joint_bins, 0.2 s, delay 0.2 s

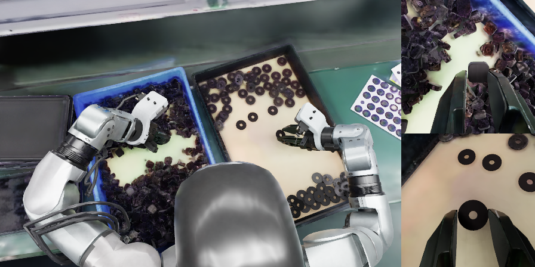R joints -20 -44 -8 0 10 38 73, 276 -198 57, 37 65 -67, 75 -63 -19, 27. L joints -83 65 -60 4 -85 70 -20, 288 106 93, 9 -49 -87, -69 -66 30, 18. Camera 50 46 756, 34 -4 -94, -11 -99 1

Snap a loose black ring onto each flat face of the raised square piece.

131 136 113 131 144 125 138 0 130 119 134 137 118 120 119 0
